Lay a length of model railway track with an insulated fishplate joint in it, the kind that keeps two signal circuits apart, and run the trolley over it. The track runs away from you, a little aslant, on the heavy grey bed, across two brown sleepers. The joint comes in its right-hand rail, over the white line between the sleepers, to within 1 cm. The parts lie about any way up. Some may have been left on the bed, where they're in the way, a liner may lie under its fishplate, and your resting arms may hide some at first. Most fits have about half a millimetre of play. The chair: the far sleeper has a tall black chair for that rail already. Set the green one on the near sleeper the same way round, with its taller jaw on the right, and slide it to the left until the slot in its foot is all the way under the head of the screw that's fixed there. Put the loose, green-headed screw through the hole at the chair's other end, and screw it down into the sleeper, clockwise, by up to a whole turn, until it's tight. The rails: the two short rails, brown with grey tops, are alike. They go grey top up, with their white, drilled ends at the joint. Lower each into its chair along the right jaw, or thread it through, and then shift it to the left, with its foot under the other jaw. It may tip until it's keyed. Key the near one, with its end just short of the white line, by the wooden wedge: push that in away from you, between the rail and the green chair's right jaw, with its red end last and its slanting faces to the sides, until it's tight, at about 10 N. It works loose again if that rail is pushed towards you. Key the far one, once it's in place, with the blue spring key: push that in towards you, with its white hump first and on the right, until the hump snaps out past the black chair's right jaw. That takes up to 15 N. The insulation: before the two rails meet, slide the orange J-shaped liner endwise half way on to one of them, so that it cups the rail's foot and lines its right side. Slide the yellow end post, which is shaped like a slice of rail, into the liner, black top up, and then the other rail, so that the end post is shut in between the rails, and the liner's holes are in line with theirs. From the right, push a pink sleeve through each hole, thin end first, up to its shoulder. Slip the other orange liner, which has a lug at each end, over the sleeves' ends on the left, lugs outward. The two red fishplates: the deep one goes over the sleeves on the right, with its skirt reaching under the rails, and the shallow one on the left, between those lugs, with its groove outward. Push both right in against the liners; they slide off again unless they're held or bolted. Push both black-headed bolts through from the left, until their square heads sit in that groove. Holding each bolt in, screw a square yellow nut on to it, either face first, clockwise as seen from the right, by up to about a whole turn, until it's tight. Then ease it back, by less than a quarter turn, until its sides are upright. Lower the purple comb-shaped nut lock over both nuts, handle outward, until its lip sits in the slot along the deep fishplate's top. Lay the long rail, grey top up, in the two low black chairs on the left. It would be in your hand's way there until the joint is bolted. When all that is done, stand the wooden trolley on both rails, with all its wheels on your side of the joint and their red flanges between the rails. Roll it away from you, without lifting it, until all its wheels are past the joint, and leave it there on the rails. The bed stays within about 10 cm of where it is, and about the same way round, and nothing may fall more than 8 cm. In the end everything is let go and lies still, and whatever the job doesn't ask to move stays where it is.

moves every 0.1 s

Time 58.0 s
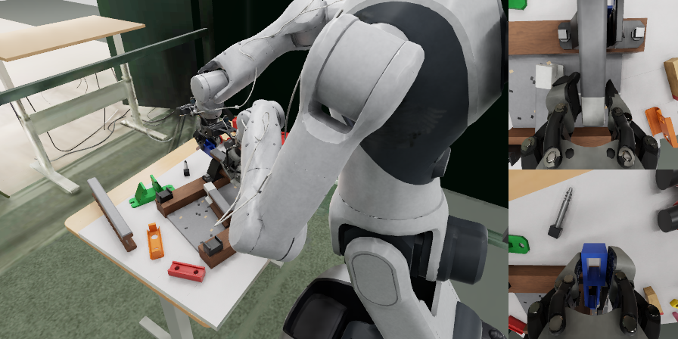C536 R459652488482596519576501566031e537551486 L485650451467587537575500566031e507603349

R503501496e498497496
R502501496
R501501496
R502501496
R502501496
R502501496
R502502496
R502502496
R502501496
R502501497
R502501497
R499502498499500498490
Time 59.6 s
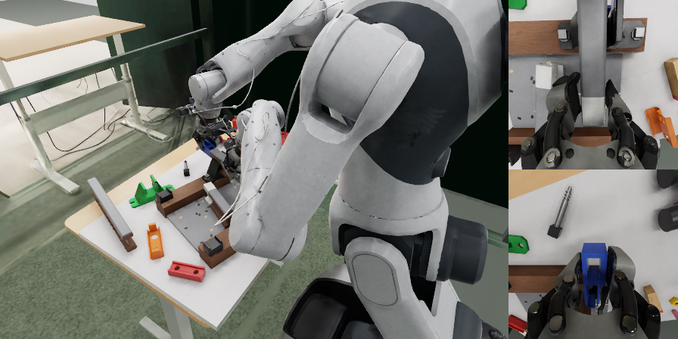C536 R459652488484597519575500566031e536551484 L485650451467587537575500566031e507603349

R502501496
R502500496
R503501495e498493497
R503502496e498493497
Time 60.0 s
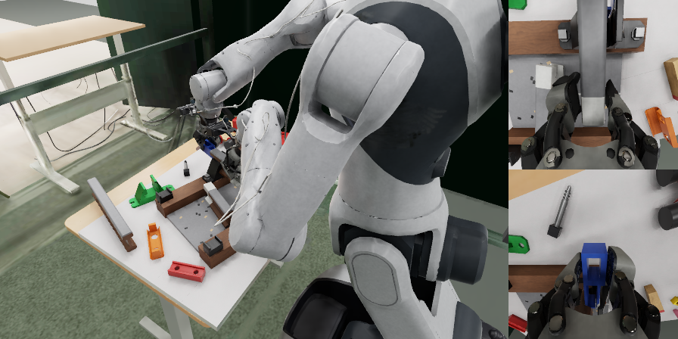C536 R459652487483597519576501565031e536550484 L485650451467587537575500566031e507603349

R502501496
R502502496
R502502497
R502502497
R502502497
R502502497
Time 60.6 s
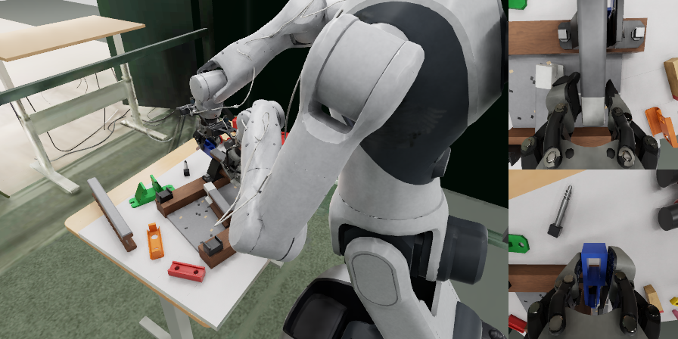C536 R459652487483597519576500566031e536549483 L485650451467587537575500566031e507603349

R502502497
R501501498
hold
hold
R502500497499499500490
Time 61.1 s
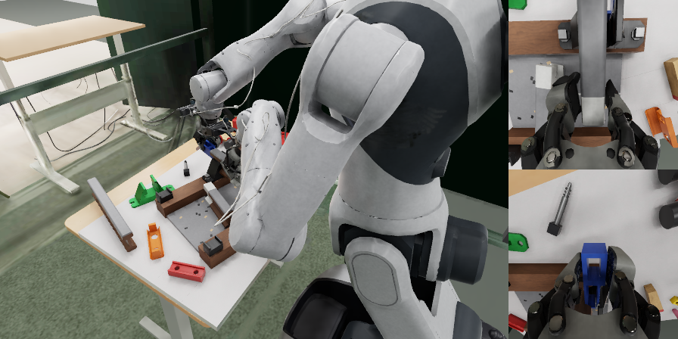C536 R460652486484597518575500566031e536549483 L485650451467587537575500566031e507603349

R504500495498499499490
R504499496
R503499498
hold
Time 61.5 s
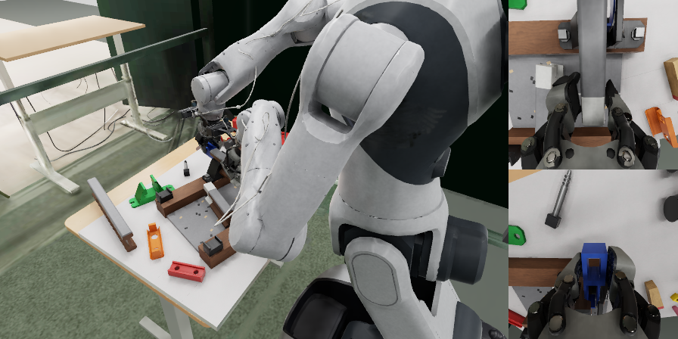C536 R462653484485597516575500567031e536548484 L485650451467587537575500566031e507603349

R499499501
R499498502
R499498503
R499498502
R498498503
R498499503
R498499503
